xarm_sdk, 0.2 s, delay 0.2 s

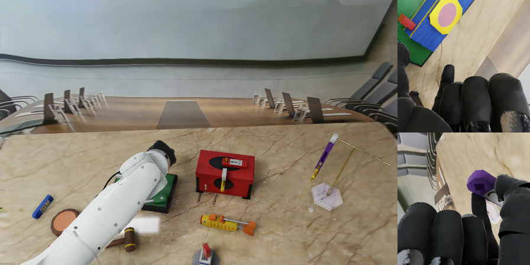R 314 -550 166, 28 -26 -92, -91 -39 -17, 22, tips 9 -128 188, 11 -162 187, -3 -130 114, 11 -124 105, 25 -126 96. L 573 143 97, 5 25 -97, 98 -21 -1, 54, tips -32 123 206, -25 181 194, -25 138 99, -4 131 97, 12 130 94. Camera 33 23 810, 70 -2 -71, -5 -100 -2
right.set_servo_cartesian([314.2, -550.3, 165.8, -169.8, -20.4, -70.3])
right.set_gripper_position(196)
right.move_thumb(9.0, -128.3, 187.7)
right.move_index(11.1, -161.6, 187.2)
right.move_middle(-3.4, -130.1, 113.9)
right.move_ring(11.1, -123.6, 105.0)
right.move_little(24.9, -126.4, 96.3)
left.set_servo_cartesian([572.6, 142.7, 96.8, -179.7, -15.0, 78.0])
left.set_gripper_position(449)
left.move_thumb(-32.2, 122.8, 205.8)
left.move_index(-25.2, 181.4, 193.8)
left.move_middle(-24.7, 138.2, 98.8)
left.move_ring(-3.8, 130.6, 97.4)
left.move_little(11.7, 129.6, 93.7)

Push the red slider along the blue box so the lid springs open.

right.set_servo_cartesian([343.2, -546.8, 127.2, -170.5, -47.6, -58.5])
right.set_gripper_position(0)
right.move_thumb(9.0, -128.2, 187.8)
right.move_index(11.0, -161.7, 187.2)
left.set_servo_cartesian([572.7, 143.0, 96.7, -179.7, -15.2, 78.0])
left.set_gripper_position(479)
left.move_thumb(-32.0, 122.9, 205.8)
left.move_index(-25.1, 181.2, 193.7)
